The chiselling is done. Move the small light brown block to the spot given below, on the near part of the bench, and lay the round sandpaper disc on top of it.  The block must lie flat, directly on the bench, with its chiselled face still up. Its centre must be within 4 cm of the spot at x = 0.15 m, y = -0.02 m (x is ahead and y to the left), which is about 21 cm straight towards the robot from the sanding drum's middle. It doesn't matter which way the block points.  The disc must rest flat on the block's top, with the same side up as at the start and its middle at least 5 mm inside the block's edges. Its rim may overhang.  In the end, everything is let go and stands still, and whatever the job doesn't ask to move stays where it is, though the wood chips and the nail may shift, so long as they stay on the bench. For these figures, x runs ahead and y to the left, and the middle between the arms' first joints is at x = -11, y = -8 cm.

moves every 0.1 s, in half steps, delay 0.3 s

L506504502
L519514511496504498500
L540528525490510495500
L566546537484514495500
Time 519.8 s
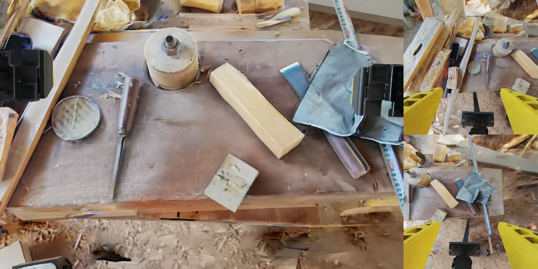C569 R563653326500588547600503494094 L429651335503588548600499497094

L589564543478516492500
L612578538476518494500
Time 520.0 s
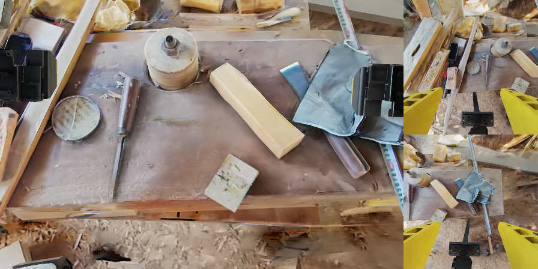C569 R563653326500588547600503494094 L431652335504588547600498494094

L630590529472518496500
L647598513470520500500
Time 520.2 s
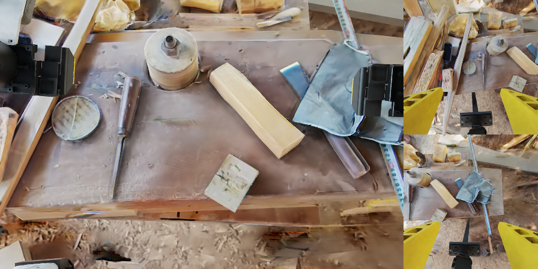C569 R563653326500588547600503494094 L437656339508590542599496488094

L657606495468520504500
L660612473469518508500
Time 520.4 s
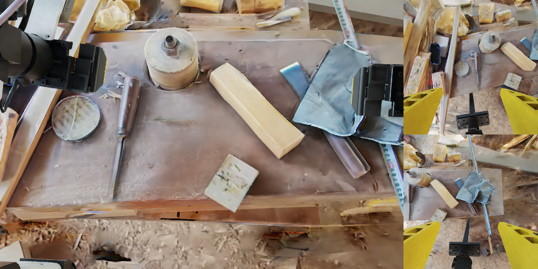C569 R563653326500588547600503494094 L448662342513593535598493480094

L658614453471518512500
L647614434475516516500
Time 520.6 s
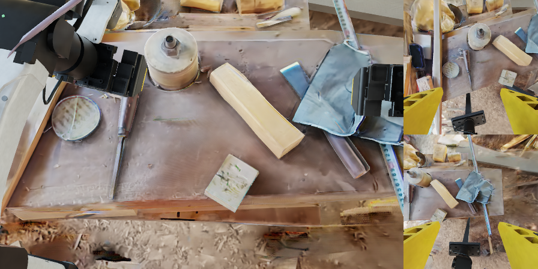C569 R563653326500588547600503494094 L462671342516595525595491472094

L632608421479516519500
L610602414482514521500
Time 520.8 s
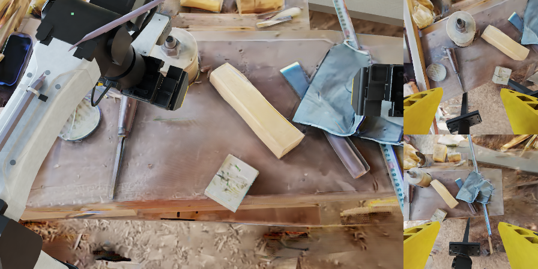C569 R563653326500588547600503494094 L477680340516598515593491464094

L588590416486510521500
L566578425491508519500
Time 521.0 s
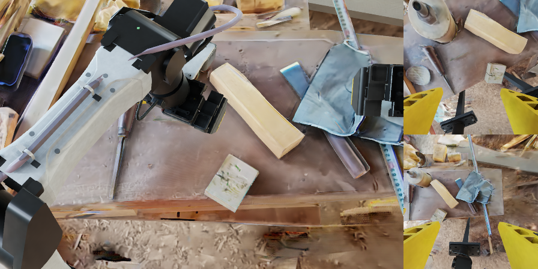C569 R563653326500588547600503494094 L491690333513599507590492456094

L544560441495504516500
L525542464497500512500
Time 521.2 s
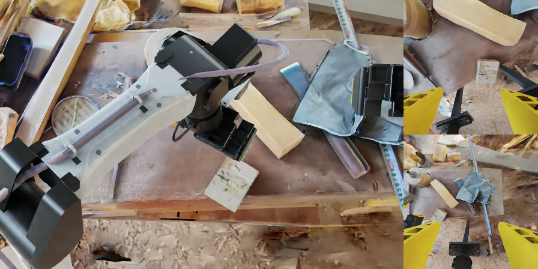C569 R563653326500588547600503494094 L501698325508600501586494450094

L507524484501496508500
L498514498502494504500
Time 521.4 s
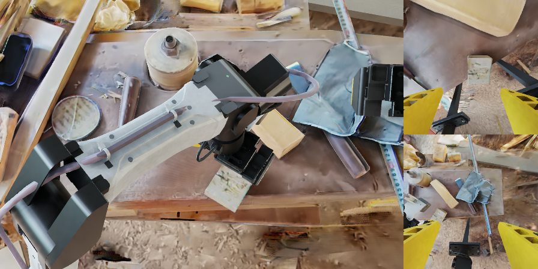C569 R563653326500588547600503494094 L507704318503600497584496446094

L496510502502496504500
L496508502
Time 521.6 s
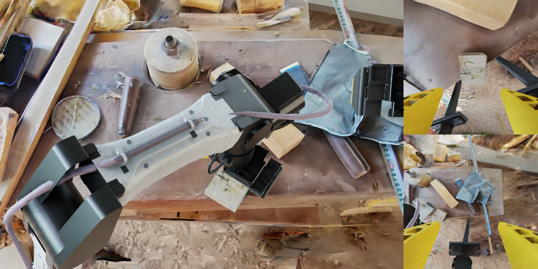C569 R563653326500588547600503494094 L510707314501600496584497446094

L498508502
L498508502
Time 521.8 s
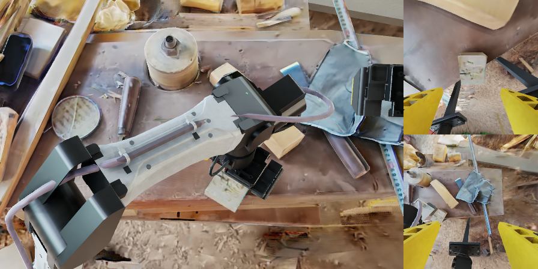C569 R563653326500588547600503494094 L510707314500600497584498446094

L498506502
L498506500
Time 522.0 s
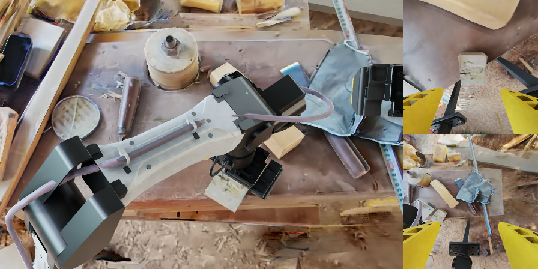C569 R563653326500588547600503494094 L510707314500600497585498447094

L498504500
hold
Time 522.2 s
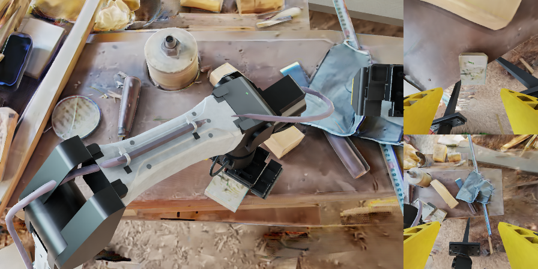C569 R563653326500588547600503494094 L509707314500600497585499447094

hold
hold
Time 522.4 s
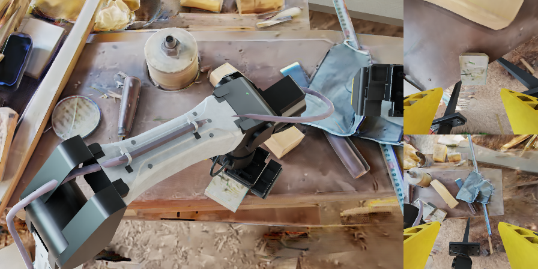C569 R563653326500588547600503494094 L509708315499600497585499447094

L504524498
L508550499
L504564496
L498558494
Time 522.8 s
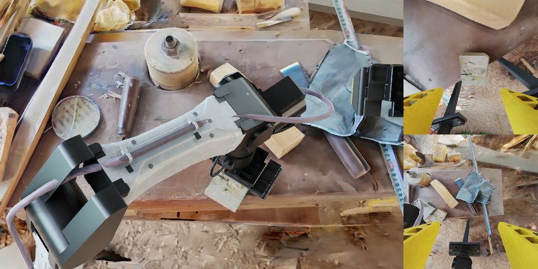C569 R563653326500588547600503494094 L509708315499600498585499447094

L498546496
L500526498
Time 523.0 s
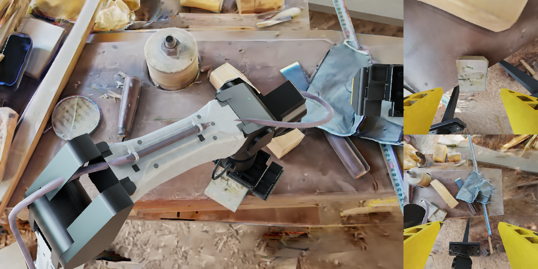C569 R563653326500588547600503494094 L511713315500600498585499447094

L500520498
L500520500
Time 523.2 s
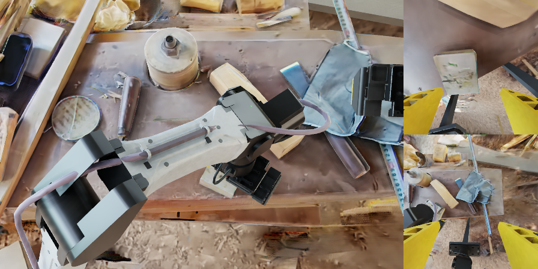C569 R563653326500588547600503494094 L510719314499600497585500447094

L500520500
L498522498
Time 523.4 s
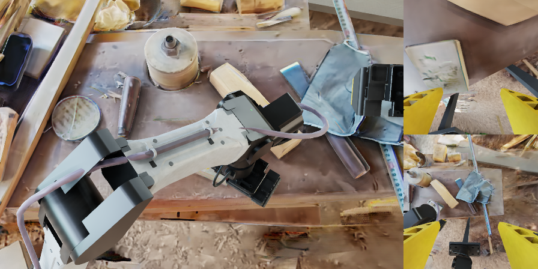C569 R563653326500588547600503494094 L510721314499600497585500447094

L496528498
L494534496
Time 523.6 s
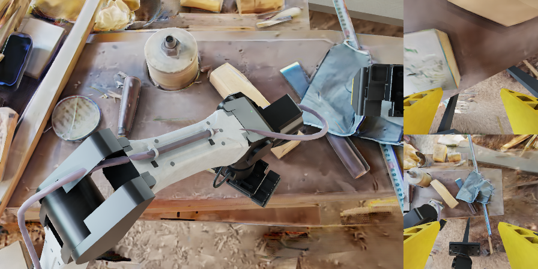C569 R563653326500588547600503494094 L511722314499600498585500447094

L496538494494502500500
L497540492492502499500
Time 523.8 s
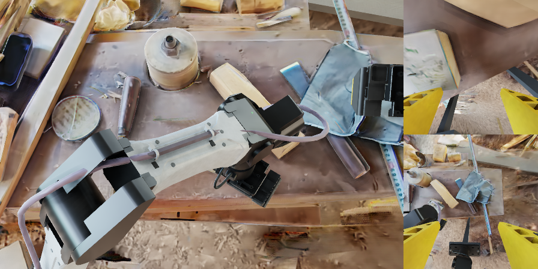C569 R563653326500588547600503494094 L511722315498600500585501448094

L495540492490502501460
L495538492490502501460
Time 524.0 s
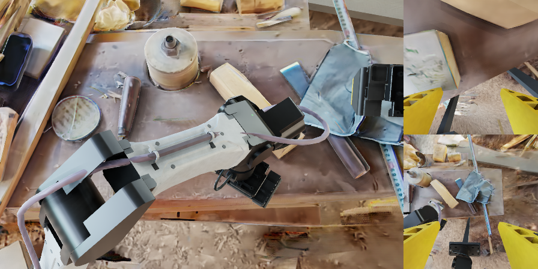C569 R563653326500588547600503494094 L511722315499600501585502448094

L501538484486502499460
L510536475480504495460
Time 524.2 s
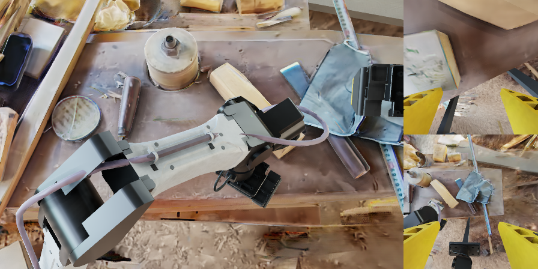C569 R563653326500588547600503494094 L510722316498600503585503448084

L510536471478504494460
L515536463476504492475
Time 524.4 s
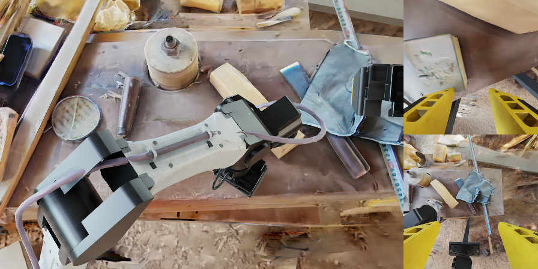C569 R563653326500588547600503494094 L509722318496600507586507449050

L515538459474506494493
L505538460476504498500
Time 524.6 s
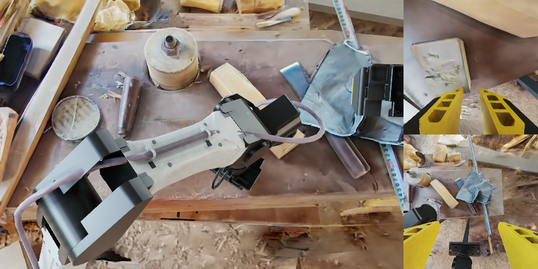C569 R563653326500588547600503494094 L508722320495599509586509450016

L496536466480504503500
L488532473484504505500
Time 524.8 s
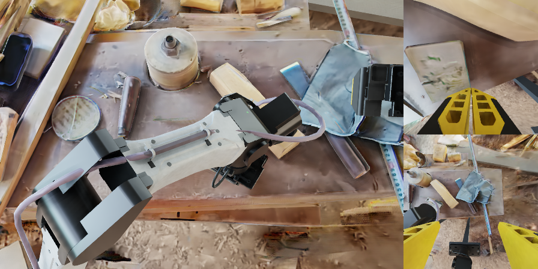C569 R563653326500588547600503494094 L510722319499600508586505449000

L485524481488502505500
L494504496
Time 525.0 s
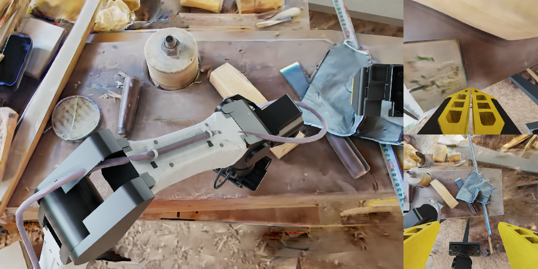C569 R563653326500588547600503494094 L512723317501600504586501448000

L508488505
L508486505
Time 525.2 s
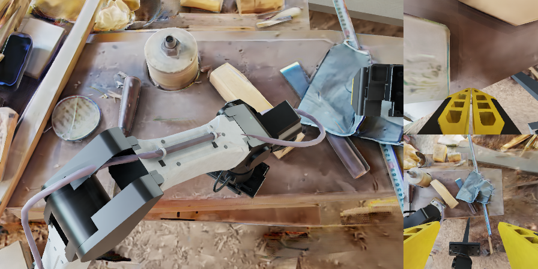C569 R563653326500588547600503494094 L510727314498600499585501448000

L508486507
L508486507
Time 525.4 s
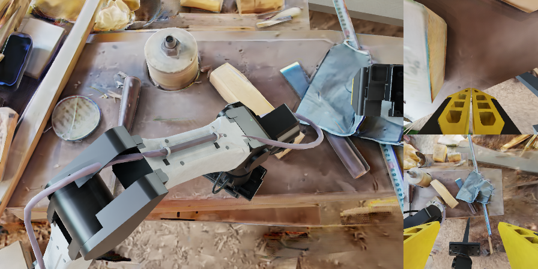C569 R563653326500588547600503494094 L510729314497600497585501447000

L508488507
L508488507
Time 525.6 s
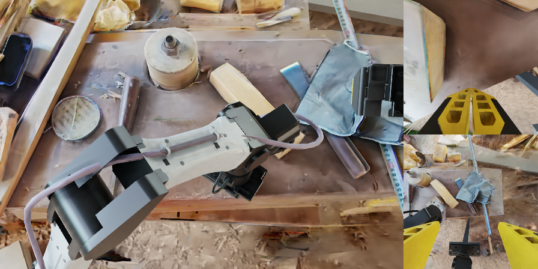C569 R563653326500588547600503494094 L510729313497600497585500447000

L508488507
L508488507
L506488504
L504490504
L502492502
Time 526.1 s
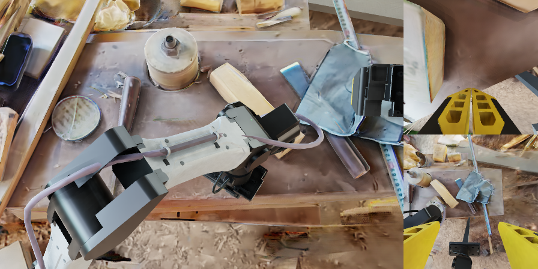C569 R563653326500588547600503494094 L510728314498600497585500447000

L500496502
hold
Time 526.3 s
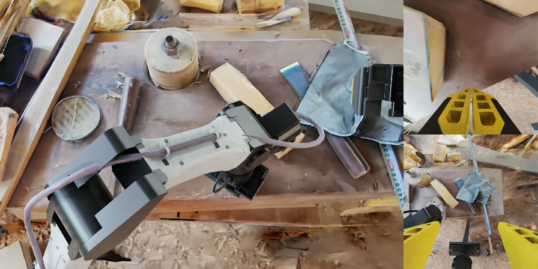C569 R563653326500588547600503494094 L510728314498600497585500447000

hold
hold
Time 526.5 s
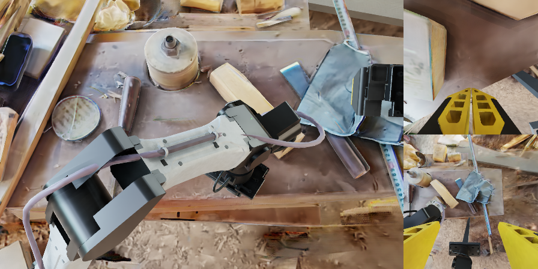C569 R563653326500588547600503494094 L511727314499600498585500447000

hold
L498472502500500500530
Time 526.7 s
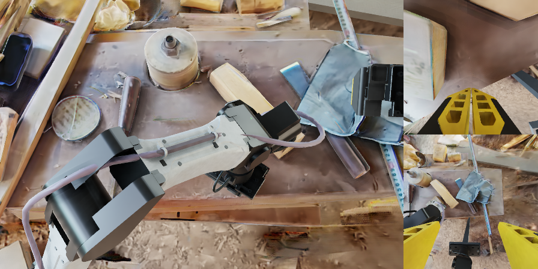C569 R563653326500588547600503494094 L511727314499600498585500447000

L498444502500500500530
L503414520502502498540
L503402536504506494540
L494430560504518494540
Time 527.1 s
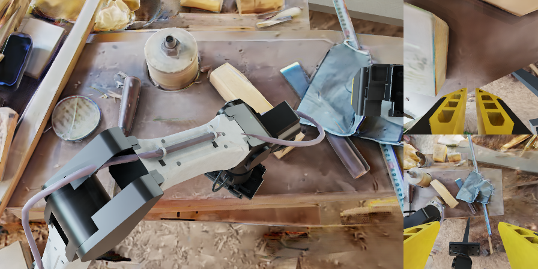C569 R563653326500588547600503494094 L509725313497600496585500447021

L485462567502528496522
L484488561500532500508
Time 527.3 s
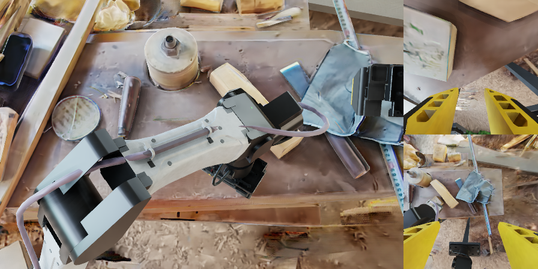C569 R563653326500588547600503494094 L509717315497600496585500447051

L484506551498530504512
L489520539496528506512
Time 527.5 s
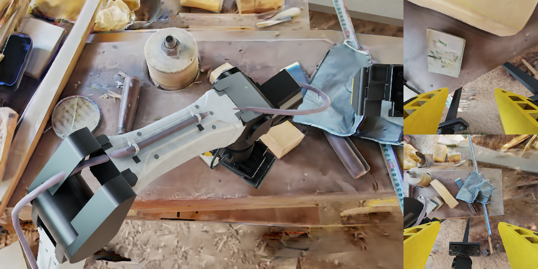C569 R563653326500588547600503494094 L509710320500600498584499445078

L488530533495524508506
L490530525495520508500
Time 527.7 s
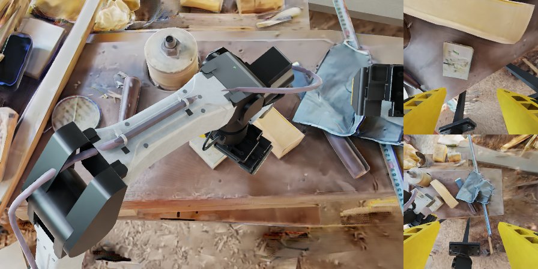C569 R563653326500588547600503494094 L507706326502600500580499440085

L492528522496516506500
L493528520494514506500
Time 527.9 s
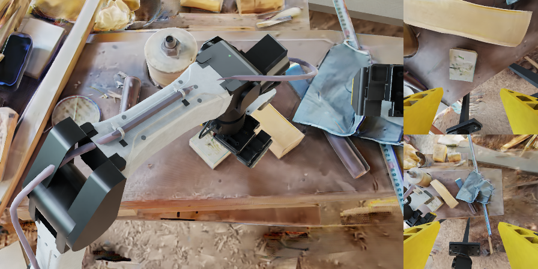C569 R563653326500588547600503494094 L506706329502600500577499436093

L493528518493512508500
L495528518493512508500
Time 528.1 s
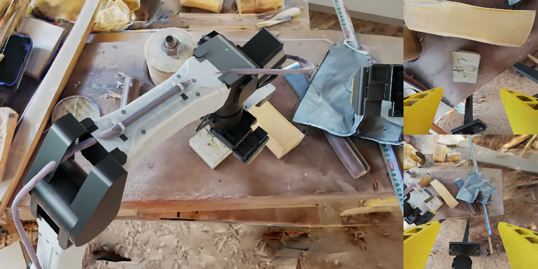C569 R563653326500588547600503494094 L505706331502600501574499433093

L495528516496510506500
L495530514496510506500
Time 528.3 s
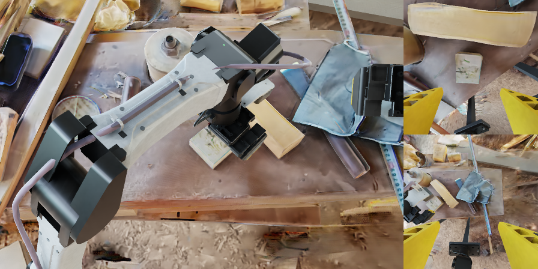C569 R563653326500588547600503494094 L505705333502600501572499431093

L497530508496506506500
L500530504494504506500
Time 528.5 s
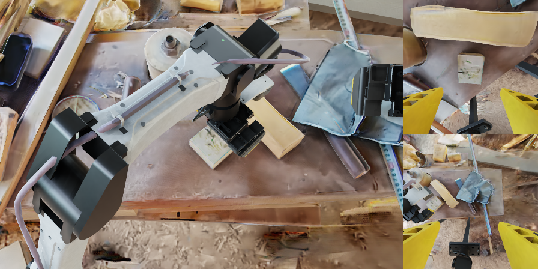C569 R563653326500588547600503494094 L504705334501600500571499429093

L500530502493504508500
L502530502494502506500
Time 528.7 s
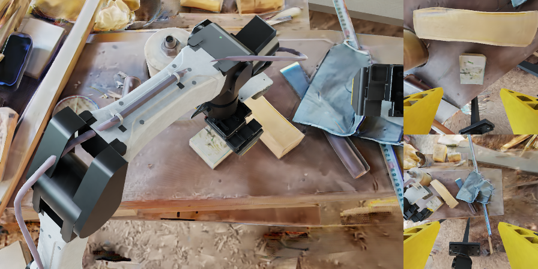C569 R563653326500588547600503494094 L504705335501600500569499428093

L500530502494502506500
L498526500496502506500
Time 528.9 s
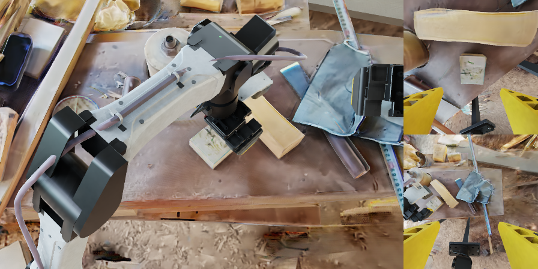C569 R563653326500588547600503494094 L504705335501600501569500427093

L500514500
L500506500
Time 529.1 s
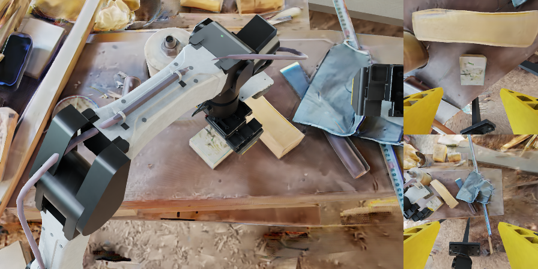C569 R563653326500588547600503494094 L504707335500600500568499427093

hold
hold
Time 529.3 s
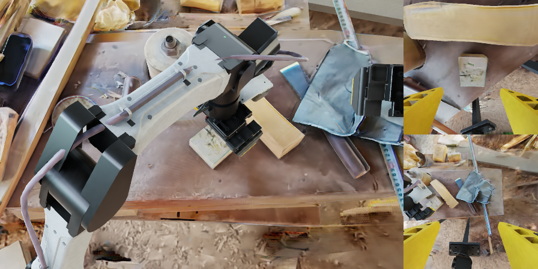C569 R563653326500588547600503494094 L504709335499600498568499427093

hold
L502524496
